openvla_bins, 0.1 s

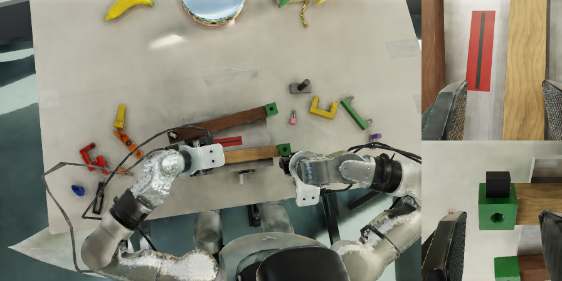R 197 48 701, -2 -3 100, -99 14 -2, 40. L 6 34 703, 59 -12 80, 19 98 0, 42. Camera 833, 0 -16 -99

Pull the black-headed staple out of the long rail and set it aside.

128 128 128 128 128 128 129 128 130 130 123 127 129 136
